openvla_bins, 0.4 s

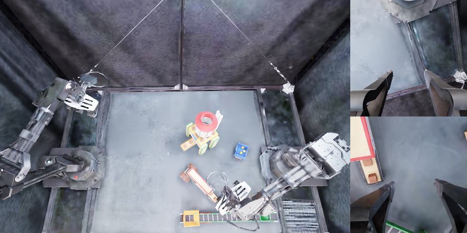R 229 316 926, 3 1 100, 73 -68 -2, 58. L -368 -14 908, 2 40 92, -94 -30 15, 55. Camera 1056, -2 -40 -92

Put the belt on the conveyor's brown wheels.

115 149 115 104 121 76 255 128 128 128 128 128 128 238
